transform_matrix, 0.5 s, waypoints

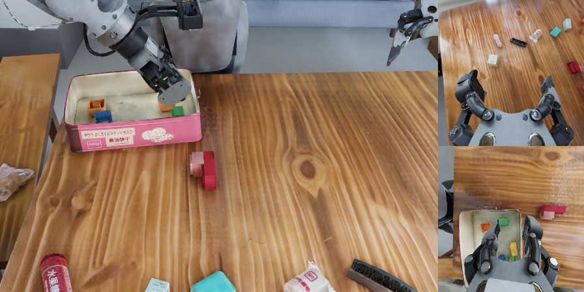R 307 -30 104, -7 62 -78, 100 8 -2, 50. L 457 343 215, 78 -22 -59, -29 -96 -2, 121. Camera 992 -11 524, -78 6 -63, 6 100 1
right matrix: -0.052 0.996 -0.069 0.307 0.780 0.084 0.620 -0.030 0.623 -0.022 -0.782 0.104; gripper: 0.050
left matrix: 0.562 -0.287 0.775 0.457 -0.187 -0.958 -0.219 0.343 0.805 -0.022 -0.592 0.215; gripper: 0.121

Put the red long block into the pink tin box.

right matrix: -0.045 0.998 -0.034 0.378 0.917 0.055 0.394 0.000 0.396 -0.014 -0.918 0.108; gripper: 0.062
